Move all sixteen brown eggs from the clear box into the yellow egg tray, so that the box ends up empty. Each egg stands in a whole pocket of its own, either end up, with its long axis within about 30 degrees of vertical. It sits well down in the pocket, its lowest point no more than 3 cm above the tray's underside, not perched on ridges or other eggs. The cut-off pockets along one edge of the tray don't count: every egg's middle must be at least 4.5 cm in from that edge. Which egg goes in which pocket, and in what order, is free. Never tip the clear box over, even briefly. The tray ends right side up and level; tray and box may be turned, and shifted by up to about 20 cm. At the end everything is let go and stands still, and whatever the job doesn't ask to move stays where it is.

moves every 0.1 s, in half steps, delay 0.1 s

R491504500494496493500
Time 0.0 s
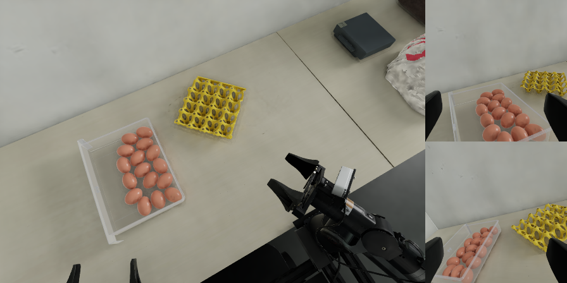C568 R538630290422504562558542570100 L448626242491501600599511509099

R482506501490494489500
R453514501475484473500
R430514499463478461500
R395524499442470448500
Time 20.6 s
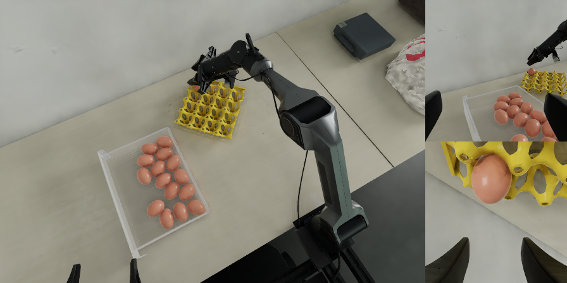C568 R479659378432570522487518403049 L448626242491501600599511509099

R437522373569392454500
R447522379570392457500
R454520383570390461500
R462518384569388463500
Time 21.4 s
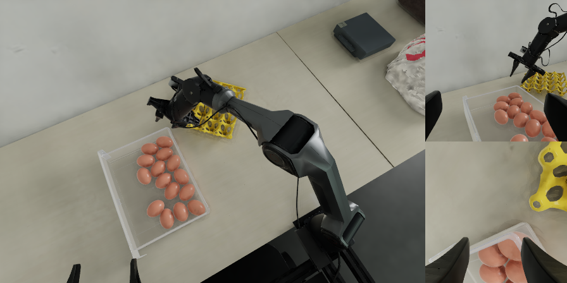C568 R460665336449586503586551492049 L448626242491501600599511509099

R489512394562380473500
R492512396562380475500
R498510398560378474500
R501508402559378476500
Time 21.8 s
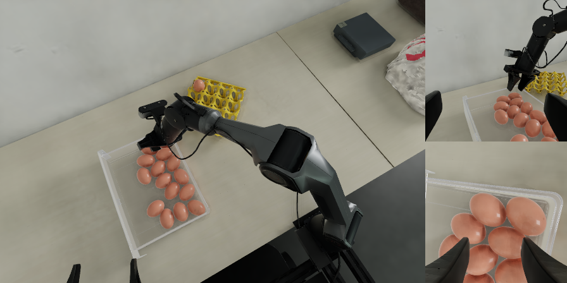C568 R457668317459591501571531563049 L448626242491501600599511509099

R505506406556378477500
R509504407556378479500
R512502411554376478500
R513502412554376478500
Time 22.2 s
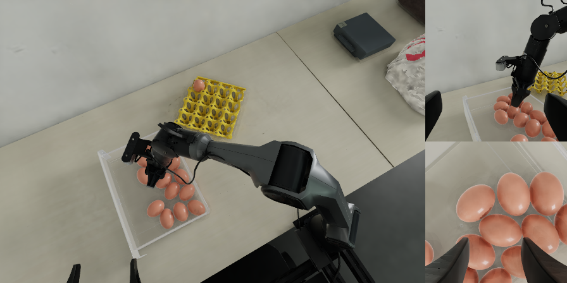C568 R458669301468595503513501599049 L448626242491501600599511509099

R516500415552376477500
R519500419552376477500
R520498421550376477500
R521496424550376477500
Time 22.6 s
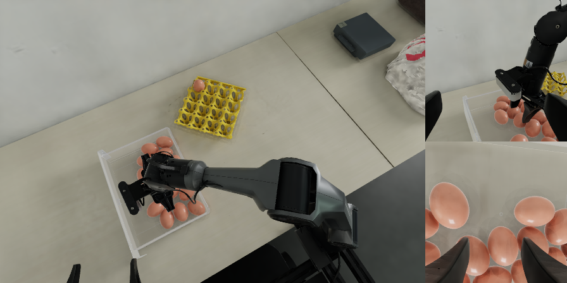C568 R459669286474596508445478580049 L448626242491501600599511509099

R524496427550376477500
R525494430550376477500
R524494441545390479500
R522494451540404481500
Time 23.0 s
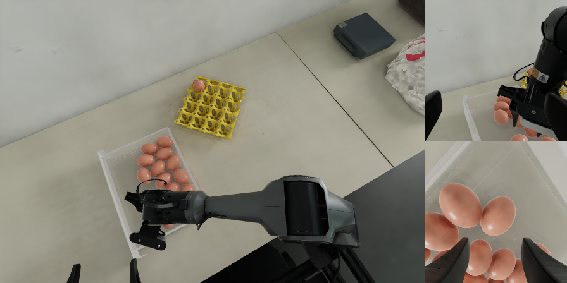C568 R462668273476596515405473518049 L448626242491501600599511509099

R518494469529430485500
R515496481521452488500
R511498494512474492500
R510498502509488495500
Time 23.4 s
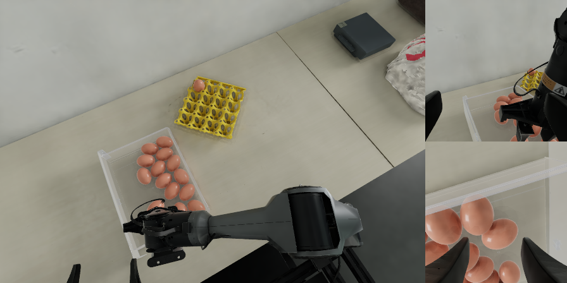C568 R463668266475595518405479477049 L448626242491501600599511509099

R508498506506494496500
R508498506
R508498506
R508498506
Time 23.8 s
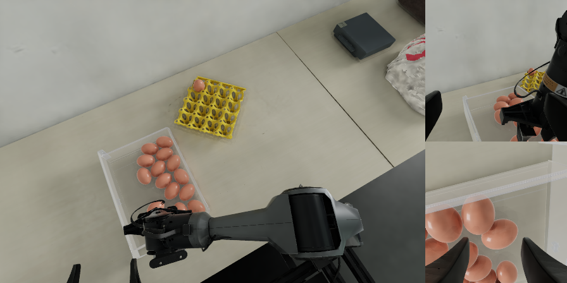C568 R463667266475595519405480474049 L448626242491501600599511509099

R506500505
R505500502
hold
hold
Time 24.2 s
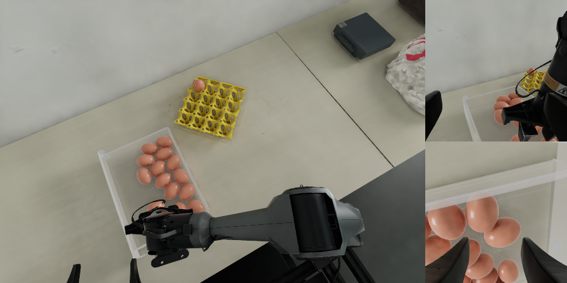C568 R464667267476595520405482473049 L448626242491501600599511509099

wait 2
R497514501500502500500
R495526502500504500500
R493550501497510501500
R492574503497514501500
R491576500497512501500
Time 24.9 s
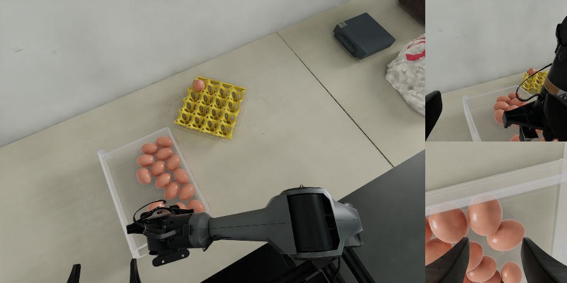C568 R464671267477595521405483475049 L448626242491501600599511509099

R493570501499508502500
R494550499
R492536499
R493522497
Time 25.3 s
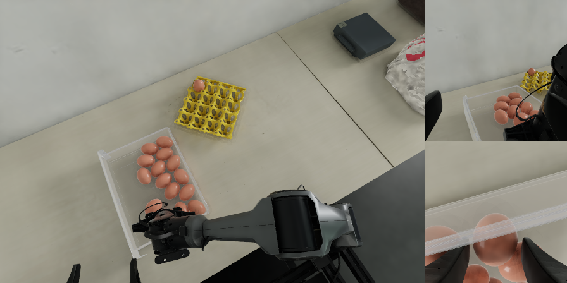C568 R464680268478595522404483478049 L448626242491501600599511509099

R495514498
R496512498
R496512498
R496512498
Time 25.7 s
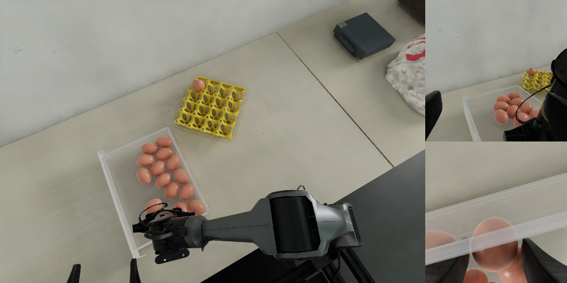C568 R464681268478595522404483478049 L448626242491501600599511509099

R496512498
R496508498
R498506499
R498504499
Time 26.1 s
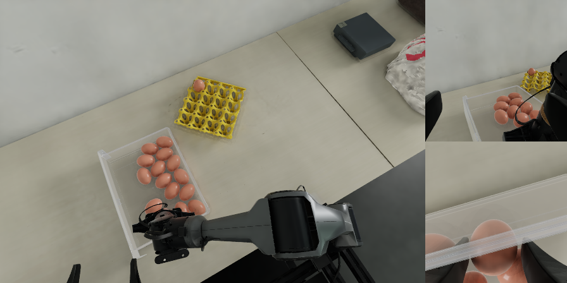C568 R464682268478595522404482479049 L448626242491501600599511509099

hold
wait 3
R500502500498500499487
R501502498498500499487
R500500500500500500494
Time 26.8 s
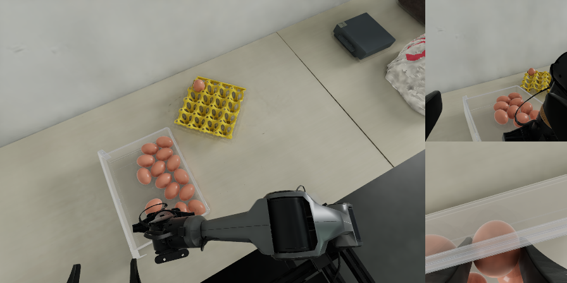C568 R464682268478595522404482479043 L448626242491501600599511509099

R500500500500500500494
R500500500500500500494
R500484500499500502504
R500470500499500506500
R507444523494510513500
R516420547491518520500
R527410587475548535500
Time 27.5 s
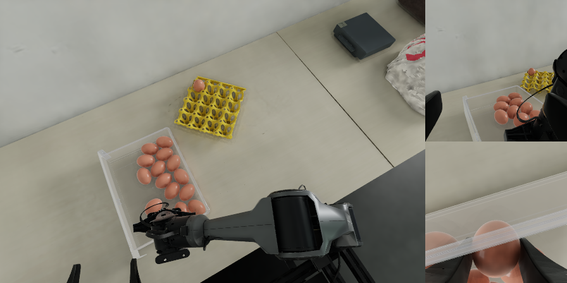C568 R465679268476595521404480481043 L448626242491501600599511509099

R534416619462572546500
R536430624450590557500
R533438616448598562500
R529442605450602567500
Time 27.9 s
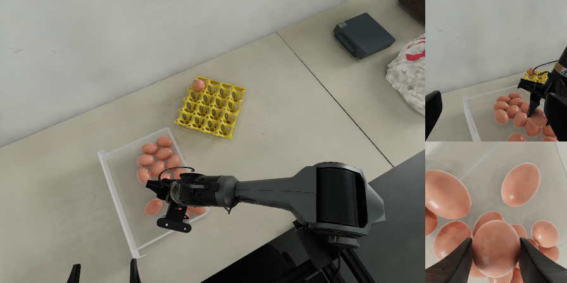C568 R471669286461591514413459526043 L448626242491501600599511509099

R528444603455604570500
R528444607458606573500
R529442610462606575500
R528446607469596569500
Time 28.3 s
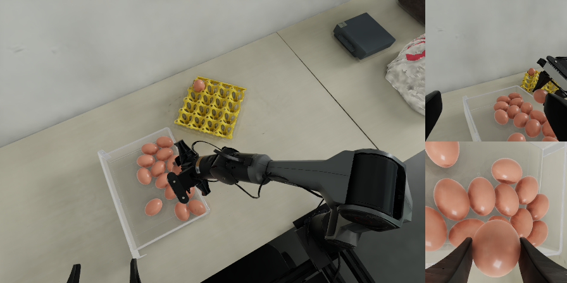C568 R476664302441578522464450578043 L448626242491501600599511509099

R520452582477570556500
R523452585477570562500
R532450600476578573500
R540446621476592583500
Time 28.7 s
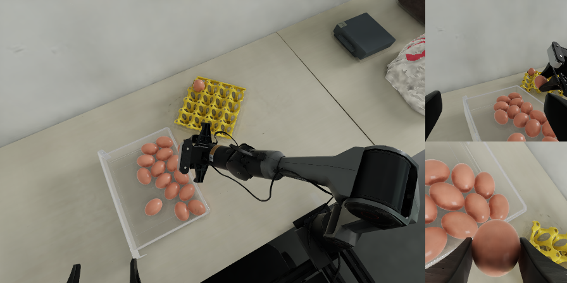C568 R480660316434562542520461590043 L448626242491501600599511509099

R549448640485596583500
R556454653492596575500
R559468643499580555500
R552476629504562539500
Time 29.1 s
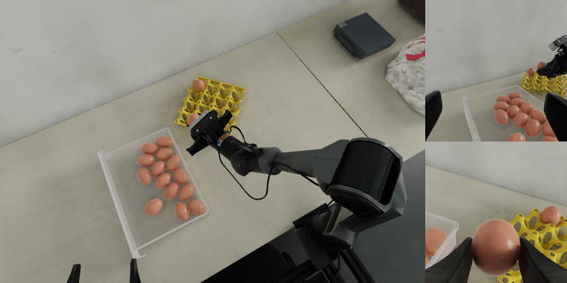C568 R487655337443542571575490566043 L448626242491501600599511509099

R535488588506536520500
R521498556505520509500
R507496527503508503500
R502488514503504503500
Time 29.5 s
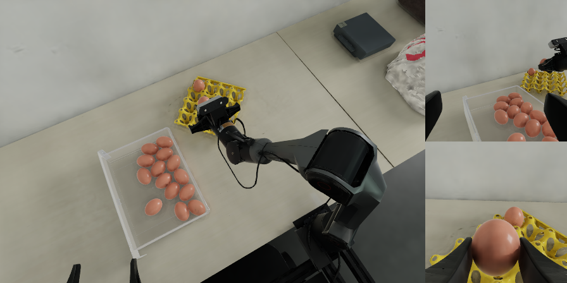C568 R492657351457537582588498547043 L448626242491501600599511509099

R500482511505502504500
R500480509505502502500
R500480509505500502500
R500480509505500502500
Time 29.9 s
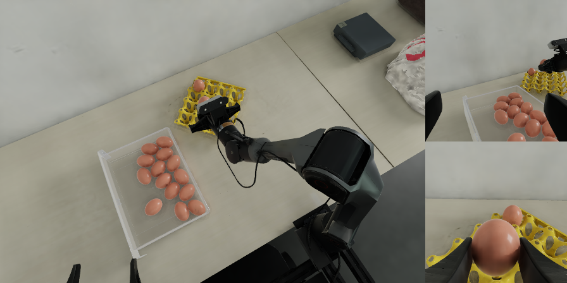C568 R493658351457537583589499546043 L448626242491501600599511509099

R499482506
R498484504
R497486501
R497490501
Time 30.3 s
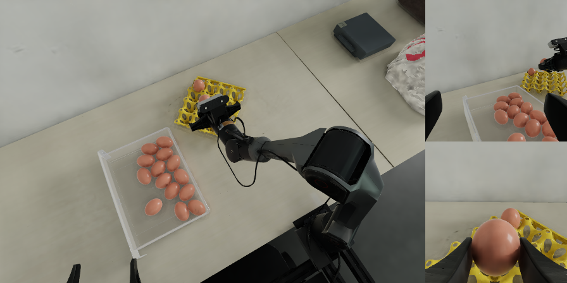C568 R493657352458536583589499546043 L448626242491501600599511509099

R498492499
hold
hold
hold
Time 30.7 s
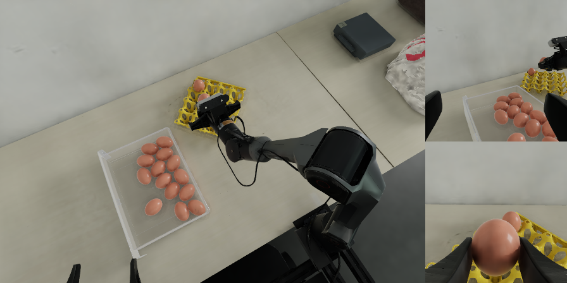C568 R493655353457535583589499546043 L448626242491501600599511509099

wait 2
R495506511
R487510523
R474526554500498500500
R461544577498496499500
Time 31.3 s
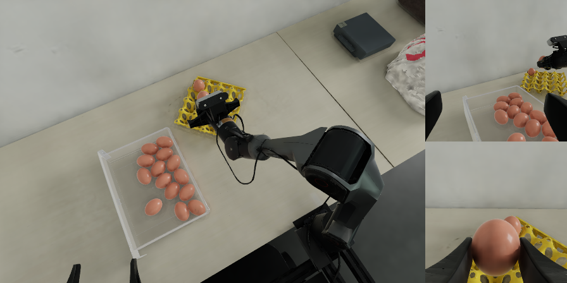C568 R491654355457533584589499546043 L448626242491501600599511509099

R453560591496492498500
R450568592495492498500
R463574567495494498500
R476578539495496498500
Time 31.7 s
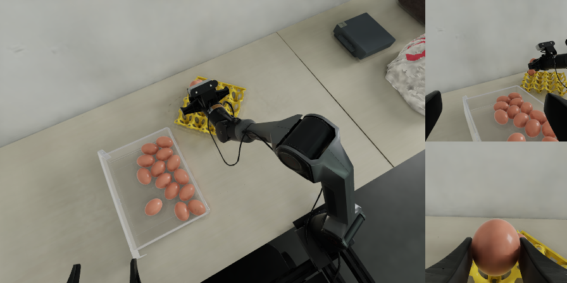C568 R484662370454532583587499549043 L448626242491501600599511509099

R489568515495498498500
R494554504
R499530502
R499514502
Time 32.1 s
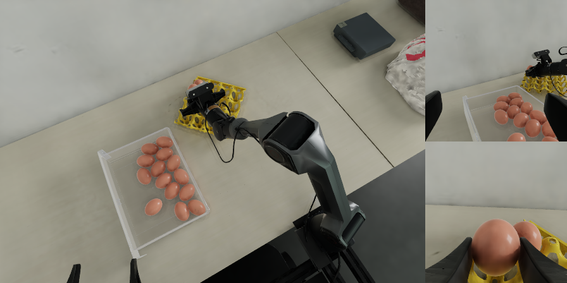C568 R482671373454534582587498550043 L448626242491501600599511509099

R499508502
R499508502
R500508500
R500510500
